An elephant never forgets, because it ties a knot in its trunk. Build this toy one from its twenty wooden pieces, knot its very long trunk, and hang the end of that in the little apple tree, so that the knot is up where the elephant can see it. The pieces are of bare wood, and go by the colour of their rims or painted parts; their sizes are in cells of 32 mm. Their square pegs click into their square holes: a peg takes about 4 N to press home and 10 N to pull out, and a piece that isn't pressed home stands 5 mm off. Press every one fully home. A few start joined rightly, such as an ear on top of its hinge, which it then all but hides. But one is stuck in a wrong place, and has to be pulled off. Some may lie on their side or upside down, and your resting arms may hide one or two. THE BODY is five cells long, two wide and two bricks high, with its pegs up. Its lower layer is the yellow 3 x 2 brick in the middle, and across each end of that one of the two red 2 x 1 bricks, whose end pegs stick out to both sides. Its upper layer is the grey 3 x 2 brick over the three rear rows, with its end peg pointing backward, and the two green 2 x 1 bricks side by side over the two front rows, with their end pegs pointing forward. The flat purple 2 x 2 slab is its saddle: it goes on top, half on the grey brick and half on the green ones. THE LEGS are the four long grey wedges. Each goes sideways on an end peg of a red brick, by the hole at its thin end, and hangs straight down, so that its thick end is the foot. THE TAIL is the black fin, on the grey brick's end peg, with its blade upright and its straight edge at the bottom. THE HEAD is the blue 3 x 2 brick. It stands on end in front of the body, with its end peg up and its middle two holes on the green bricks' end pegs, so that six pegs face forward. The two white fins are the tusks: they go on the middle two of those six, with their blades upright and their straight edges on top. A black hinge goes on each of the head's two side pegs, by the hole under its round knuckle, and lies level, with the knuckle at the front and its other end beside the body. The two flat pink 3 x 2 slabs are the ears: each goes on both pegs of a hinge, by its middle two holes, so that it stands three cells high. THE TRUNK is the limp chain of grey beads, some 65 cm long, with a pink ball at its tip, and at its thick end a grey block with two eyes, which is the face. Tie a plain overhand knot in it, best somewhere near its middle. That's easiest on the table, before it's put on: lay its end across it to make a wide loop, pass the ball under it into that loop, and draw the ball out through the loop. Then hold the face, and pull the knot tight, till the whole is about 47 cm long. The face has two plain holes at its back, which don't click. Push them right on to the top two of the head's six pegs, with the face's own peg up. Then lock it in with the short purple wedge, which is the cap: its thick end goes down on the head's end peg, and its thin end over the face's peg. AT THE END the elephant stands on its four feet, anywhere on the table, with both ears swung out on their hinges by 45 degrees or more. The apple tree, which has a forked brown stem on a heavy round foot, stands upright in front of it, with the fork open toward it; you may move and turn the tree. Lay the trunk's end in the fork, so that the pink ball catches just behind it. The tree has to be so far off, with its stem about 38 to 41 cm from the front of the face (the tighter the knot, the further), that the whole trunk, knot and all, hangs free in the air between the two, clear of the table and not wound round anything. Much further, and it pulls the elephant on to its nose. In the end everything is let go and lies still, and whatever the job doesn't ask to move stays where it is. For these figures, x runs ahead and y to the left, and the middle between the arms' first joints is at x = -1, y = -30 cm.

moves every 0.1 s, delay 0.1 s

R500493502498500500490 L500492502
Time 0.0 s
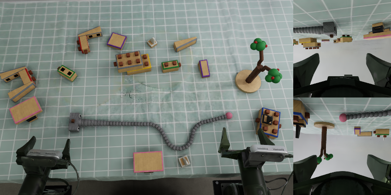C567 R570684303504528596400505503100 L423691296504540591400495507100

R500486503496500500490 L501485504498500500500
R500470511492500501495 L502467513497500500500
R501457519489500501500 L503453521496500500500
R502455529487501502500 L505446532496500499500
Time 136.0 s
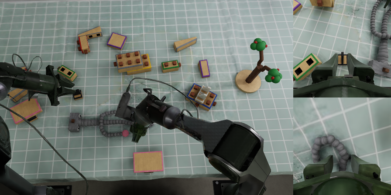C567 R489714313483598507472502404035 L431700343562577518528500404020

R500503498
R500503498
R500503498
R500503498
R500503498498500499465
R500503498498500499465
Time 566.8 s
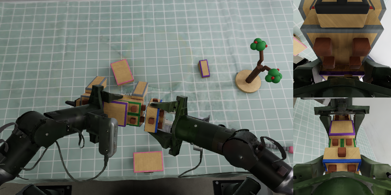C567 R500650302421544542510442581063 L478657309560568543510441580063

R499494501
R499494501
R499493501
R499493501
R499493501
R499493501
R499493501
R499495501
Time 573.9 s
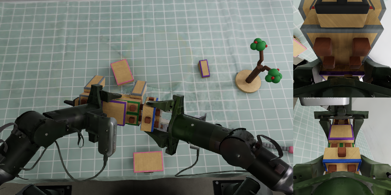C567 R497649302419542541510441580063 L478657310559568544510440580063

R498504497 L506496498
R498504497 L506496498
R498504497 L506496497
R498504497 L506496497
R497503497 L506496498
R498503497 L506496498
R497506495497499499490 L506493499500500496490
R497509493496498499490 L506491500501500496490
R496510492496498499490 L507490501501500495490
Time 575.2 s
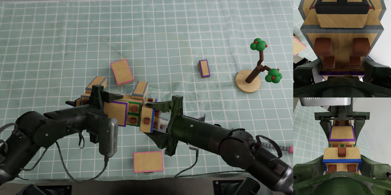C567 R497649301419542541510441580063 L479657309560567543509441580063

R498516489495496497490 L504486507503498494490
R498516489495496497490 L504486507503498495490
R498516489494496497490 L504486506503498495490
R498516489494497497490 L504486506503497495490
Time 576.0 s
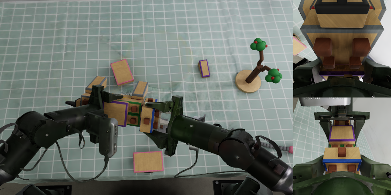C567 R496649301419542541510441580063 L479657309560567543509441580063

R498515489494496497490 L504486506503498495490
R498515489494496497490 L504486506503497494490
R496509493496498499490 L505490503501499495490
R494503497498499500490 L507495499499500496490
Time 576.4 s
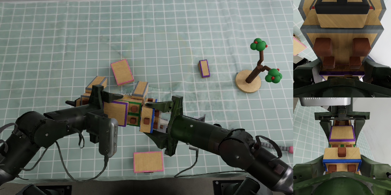C567 R496649301419542541510441580063 L479657309560567543509440580063

R492500497 L510495496498501495490
R490498498498499502490 L513495493497502494490
R490498497498498502490 L516493491496502493490
R490499497497498502490 L517491490496503492490
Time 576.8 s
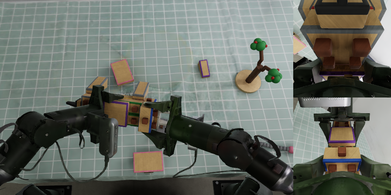C567 R496649301419542541509441580063 L479657309561567543509441580063

R490498497497499503490 L519490489495503491490
R490498496497499503490 L519490489495503491490
R489498496496499503490 L521489487495503490490
R488498496496498503490 L523488486494503489490
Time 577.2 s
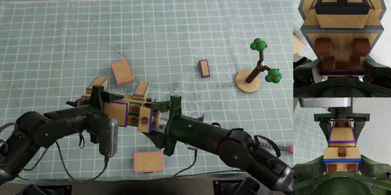C567 R496649301419542541509441580063 L479657309561567542509441580063

R488497496496498504490 L524487485494504489490
R487497496496498504490 L525486484494504488490
R486497495496498504490 L527485483493504488490
R486497495496499504490 L526485483493504488490
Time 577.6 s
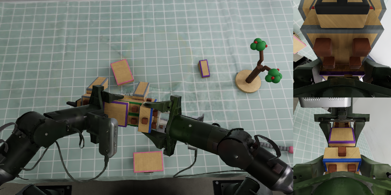C567 R496648301419542540509441580063 L479657309562567542508441580063

R487497495496499504490 L526485483493504488490
R487498495496499504490 L526485484493504488490
R487498495496498504490 L526485484493504488490
R487498496496498504490 L526485483493504488490
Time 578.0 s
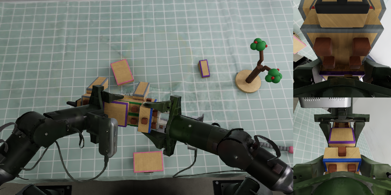C567 R495648301419542541509441580063 L479657309562566542509441580063

R487498496496498503490 L526485483493504488490
R487498495495499503490 L526486483493504488490
R487498495495499503490 L526486483493504488490
R487498495495499504490 L526486483493504488490
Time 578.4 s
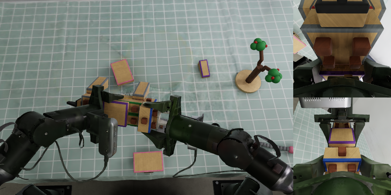C567 R495648301419542540509441580063 L479657309562566542508441580063

R487498496496499504490 L526485484493503489490
R487498496496498504490 L526485484494503489490
R487498496496498504490 L526484484493503488490
R487498496496499504490 L526484484493503488490
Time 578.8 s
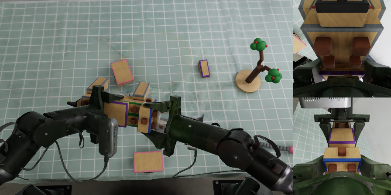C567 R495648301419542540509441580063 L479657309562567542508441581063

R487497496496499504490 L526484484494504488490
R487497496496499504490 L526484483494504488490
R487497496496499503490 L526485484494504488490
R490498496497499503490 L519489488495503492490
R492498497498499502490 L514493492497502494490
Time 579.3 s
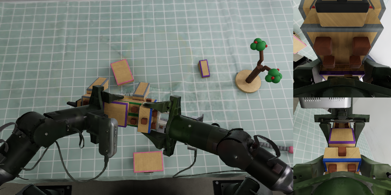C567 R495648301419542540509441580063 L479657309562567542508441581063

R493498498 L513493492497502494490
R494498498499499501490 L510496495497501496490
R496498498 L506498497498501498490
R496498498499500501490 L504499498499501498490
R497498499 L503500498499501499490
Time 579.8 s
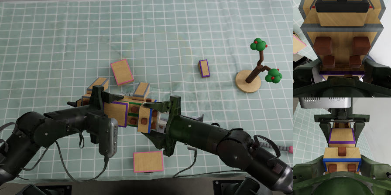C567 R495648301419542540509441580063 L479657309562567542508441581063

R498499499500500500490 L501501500499500500490
R499499499 L499502501500500501490
L498503502
R500500500501500500490 L496504503500499502490
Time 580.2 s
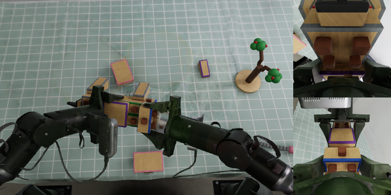C567 R495648301419543541509441580063 L479657309562567542508441581063

L494505504501499503490
L494505504501499503490
L495505504501499503490
L495505504
L495504503
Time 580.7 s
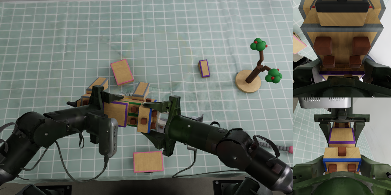C567 R495649301419543541509441580063 L479657309561567542508441581063

L496504503
L496504503
L496504503
L496504503
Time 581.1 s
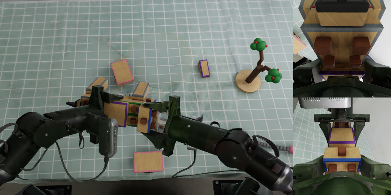C567 R495649301419543541509441580063 L479657309561567542508441580063

R500500500 L496504503
R499499499 L497504502
R500499499 L495505503501500503490
R501499499501500499490 L493506504501500504490
R502499500 L493506505501500504490
R502499500 L492507505501499504490
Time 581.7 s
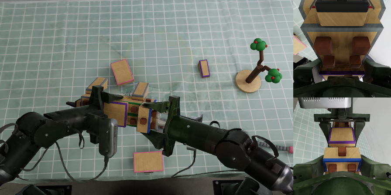C567 R495649301420543541509441580063 L479657309561567543509441580063

R502499500 L493507504501499504490
R502499500 L493506504501500504490
R502499500 L493506505501499504490
R502499500 L493506505501500504490
R502499500 L493506504501500504490
R502499500 L493506505501500504490
R502499500 L493506504501500504490
R502499500 L493506504501500504490
R502499500 L493506504501500504490
R502499500 L493506504501500504490
L493506504501500504490
R502499499 L494506504501500504490
L494506504501500503490
R500500498500498501490 L498503501500500501490
R498501496499496503490 L503501499499501499490
R496500495499495504490 L508498495497501497490
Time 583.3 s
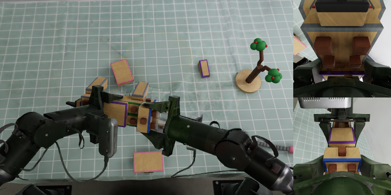C567 R495649301419542541509441580063 L479657309561567543509441580063

R494499493498494505490 L513496492496502494490
R493499492497495504490 L517493490495502492490
R491499490496495504490 L520491487494503491490
R492499490495496503490 L520491487494503491490
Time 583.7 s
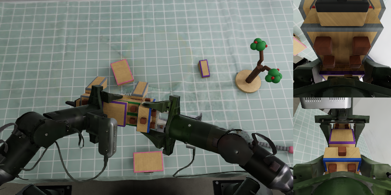C567 R495649301416539539509440580063 L478657309560567543509441580063

R492499490495496502490 L519492488495503491490
R494499492496497502490 L514495491496502494490
R496499494497498501490 L510497493497501496490
R498499495498499501490 L508499495497501497490
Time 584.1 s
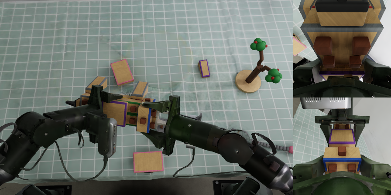C567 R494649301416538539509440580063 L478657309561567543509441580063

R498499495 L507499495497501497490
R499499496 L505500497498501498490
R500498497499499501490 L503502498498500500490
R501499498499500500490 L501503499499500500490
R501498498 L499503500499499501490
R502498499500500500490 L498504501
R503498500 L496505502500499503490
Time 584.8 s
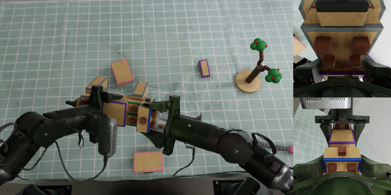C567 R495649301416539539509440580063 L478658309560567543509441580063

R502498499 L497504501
R502498499 L498504501
R502498499 L498504501
R502498499 L498504501
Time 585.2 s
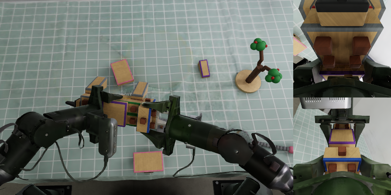C567 R495649301416539539509440580063 L478657309560567543509441580063

R502498499 L498504501
R502498499 L498505501
R502498499 L498504501
R502498499 L498504501
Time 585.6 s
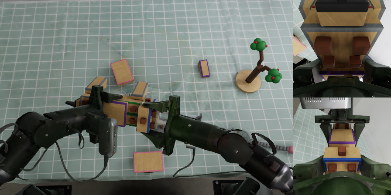C567 R495649301416539539509440580063 L478658309560567543509441580063

R501498498 L500503500499500500490
R500498497 L501502499
R499498497 L502502498499501499490
R499498497499499501490 L503501498
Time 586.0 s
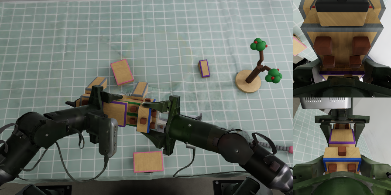C567 R495649301416539538509440580063 L478658309560567543509441580063

R499498498499500501516 L503501499
R499498497500499501516 L503501498
R499498497500499501512 L502501499
R499499497 L504498498498500497490
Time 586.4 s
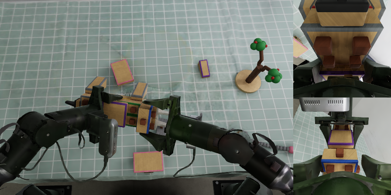C567 R495649301416539538509440579077 L478659309559569543511441580063

R499500498 L505495497498500496490
R499500498 L505494497498500496490
R499500498 L506494497498500496490
L506494497498500496490
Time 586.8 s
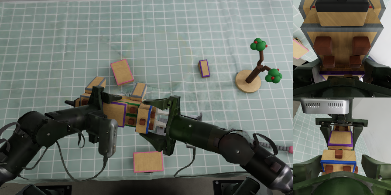C567 R495648301416538538508439579077 L477660310558569543512441580063

L506494497498500496490
L506494497498500495490
L506494496498500495490
L505494497499500496490
L505494497499500496490
L505494498499499496490
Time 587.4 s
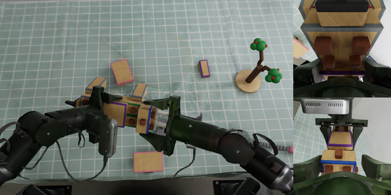C567 R495648301416538538508440579077 L478660310559569542512441580063

L505494498499499496490
L504494498499499496490
L504494498499499496490
R501498498500500500515 L504494500497497495490
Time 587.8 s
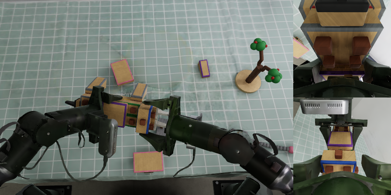C567 R495648301416538538509440580077 L478660310559569542512441580063

R503496496500500500515 L503493501496495494490
R507489490502499499507 L503492505492491491490
R511483484504498498500 L503490508489487488490
R513483481503497496500 L502488511487484486490
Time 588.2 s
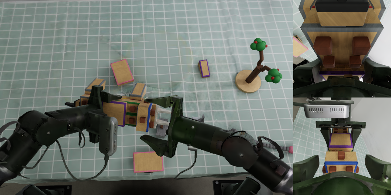C567 R496646299415537538510440580092 L477660310558570542506444583063

R514486480502497495500 L502486512486483484490
R510494487501498495500 L502486512486482483490
R505499494501499497500 L502486512486482483490
R499515498496500495500 L502486512486482483490
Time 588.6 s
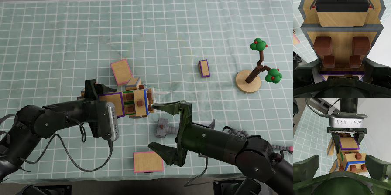C567 R500641293416540537506439579092 L476659315558568544482459589063

R495529498491499492500 L502485513486482483490
R493542499486500489500 L502485512487484484490
R492551499484500488500 L502485511488485484490
R493550499485500488500 L503486508490488486490
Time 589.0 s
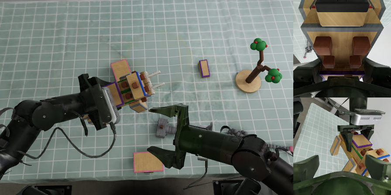C567 R499647292418546533503446584092 L475658319558567546463472589063

R495551497486500488500 L503487508490488486490
R496550496486499488500 L503487508491488486490
R497548495487500489500 L503487508491489487490
R499535496491500492500 L503487505494492489490
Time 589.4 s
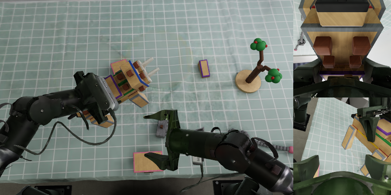C567 R497662291425561524496460592092 L473657322559566547448486584063

R500530496491500493500 L503487505495493490490
R500527496492500494500 L504487503495494490490
R500528495492500493500 L504487503495494490490
R501526495493500493500 L505487503496495491490
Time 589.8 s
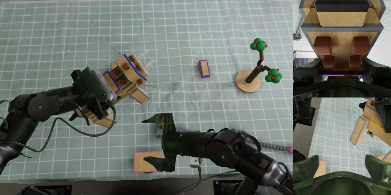C567 R496668290428566520495466594092 L473656324559565548443492581063

R502523496494500494500 L505488502497495492490
R503522496495500494500 L505488502497496492490
R503521496495500494500 L505488501497496492490
R502521496495500495500 L504488502498496492490
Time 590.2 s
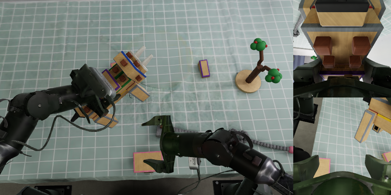C567 R496672289430569517495471596092 L472656325559565548439496579063

R502521496495499494500 L504488502498496492490
R502518497496499495500 L505488501498497493490
R502514497497499496500 L505489501498498494490
R502512497498499497500 L505489500499498494490
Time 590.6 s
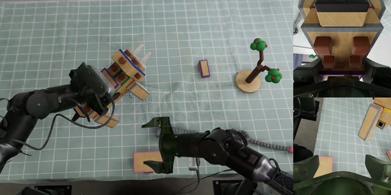C567 R496675289432572515494474596092 L472655325559564549437499577063

R502511498498500497500 L505489499499499494490
R502511498498500497500 L505490499499499494490
R502511498498500497500 L505489499500499495490
R502511498498499497500 L506490498500499495490
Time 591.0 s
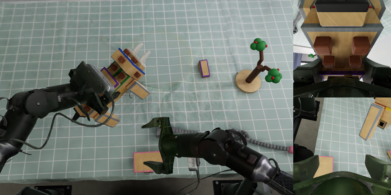C567 R496675289432572515494475597092 L472655326559564549436500577063

R503511499498499497500 L506490499500499495490
R503511499498499497500 L505490499500499495490
R502511498499499497500 L505490499500499495490
R503511499499500497500 L505490499500499495490
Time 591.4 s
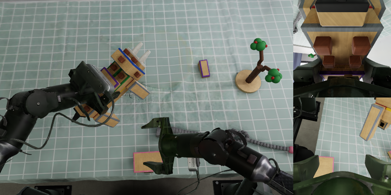C567 R496675288432572514494475597092 L472655326559564549436500577063

R503511499499500497500 L505490499500499495490
R503510500499500497500 L505490499500499495490
R502510500499500497500 L505490499500499495490
R502509500499500497500 L505490499500499496490
